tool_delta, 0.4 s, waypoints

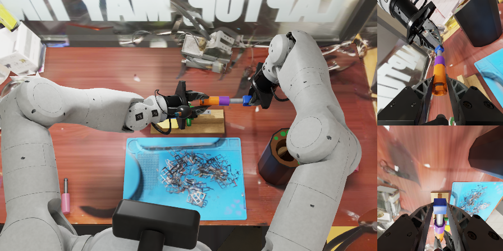R 193 963 529, -27 96 -1, 1 -1 -100, 26. L 64 964 527, 87 36 35, 0 70 -72, 26. Camera 1121, 0 91 42, 100 0 0

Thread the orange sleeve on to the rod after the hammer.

R500500500500500500474 L508500514500500499474
